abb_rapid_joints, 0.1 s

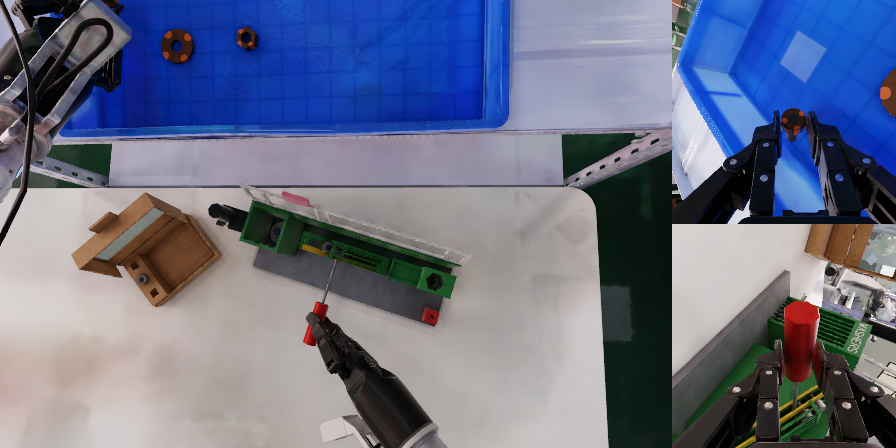R joints 37 -70 -77 75 -79 18 -83, 385 114 106, 60 65 -45, 13 48 87, 21. L joints -99 53 71 -53 128 36 -58, 780 355 377, 85 2 -53, -44 -51 -73, 19. Camera 470 4 870, 10 11 -99, 5 -99 -11
T_ROB_R: MoveAbsJ [37.1,-69.6,-77.5,74.8,-79.0,18.0,-83.0], vmax, fine, tool0;
T_ROB_R: g_MoveTo 21.5;
T_ROB_L: MoveAbsJ [-99.4,52.7,71.5,-52.8,128.1,35.7,-58.1], vmax, fine, tool0;
T_ROB_L: g_MoveTo 18.8;

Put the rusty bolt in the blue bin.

T_ROB_R: g_MoveTo 0.0;
T_ROB_L: MoveAbsJ [-98.4,54.1,70.2,-50.0,127.6,34.6,-55.9], vmax, fine, tool0;
T_ROB_L: g_MoveTo 6.3;
